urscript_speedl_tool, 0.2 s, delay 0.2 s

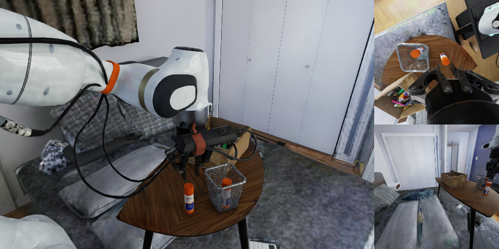R -1 433 545, -1 100 0, -92 -1 -39, 38. Camera 570, -1 45 89, 100 2 0

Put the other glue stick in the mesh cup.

speedl(in_tool([0.000, 0.004, 0.031, 0.02, 0.00, 0.00]), a=5)
rq_move(146)
